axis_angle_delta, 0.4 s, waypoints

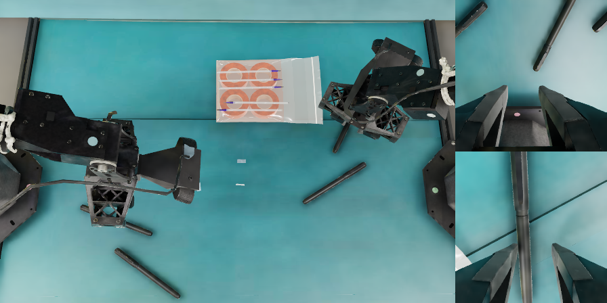R 136 -240 23, 10 -9 -99, -48 -88 3, 27. L -16 186 146, 1 19 -98, -100 1 -1, 25. Camera -167 7 801, 30 0 -95, 1 -100 0

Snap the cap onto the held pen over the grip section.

right position: 0.2 0.5 9.3; rotation: 0.70 -0.35 0.63 0.7; gripper: 5.1
left position: 0.0 0.0 0.0; rotation: -0.93 0.37 -0.05 0.4; gripper: 2.6
